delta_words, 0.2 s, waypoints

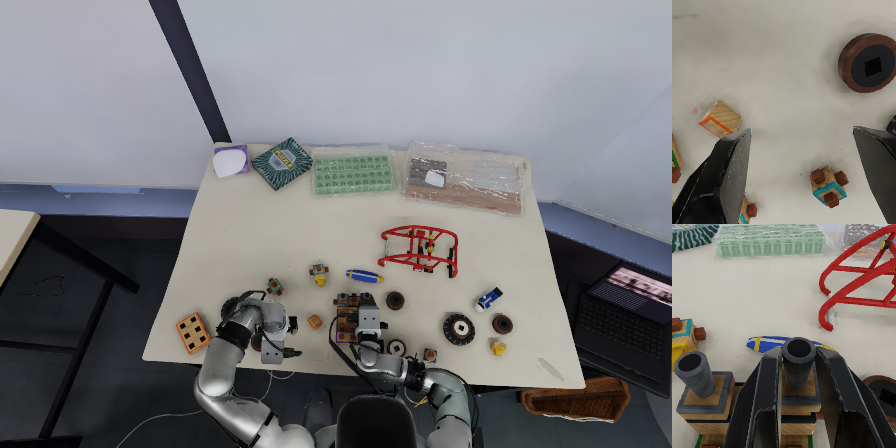R 79 916 271, 5 25 97, 100 -1 -4, 18. L -144 918 188, -2 100 2, -100 -2 3, 57. Camera 1021, 0 88 48, 100 0 0

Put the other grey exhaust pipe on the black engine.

R right 1 down 3 near 1 tipaway 0 close 15 L right 0 tipaway 0 open 1
